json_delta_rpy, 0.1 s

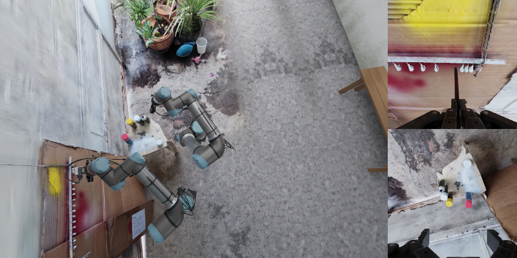R 379 -363 866, 46 4 -89, -2 100 3, 87. L 614 183 1052, 61 22 -77, 34 -94 1, 7. Camera -24 74 2235, 4 -22 -97, -98 -18 0

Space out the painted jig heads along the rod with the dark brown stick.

{"left": {"position": {"x": 0.0, "y": 0.4, "z": 0.1}, "grip": 0.00}}
